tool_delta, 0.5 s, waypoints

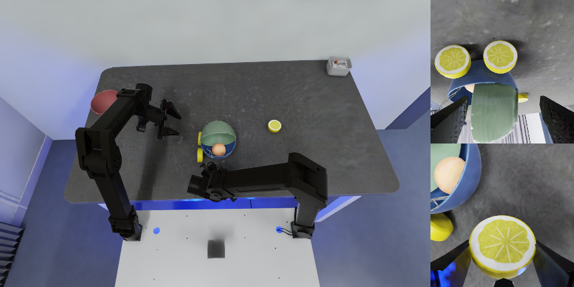R -4 846 348, 5 80 60, 64 43 -63, 57. L -167 779 546, 67 74 7, 1 -11 99, 69. Camera 920, -2 86 51, 100 2 0

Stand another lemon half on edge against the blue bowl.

R581528526479463547490 L500499500500500500501
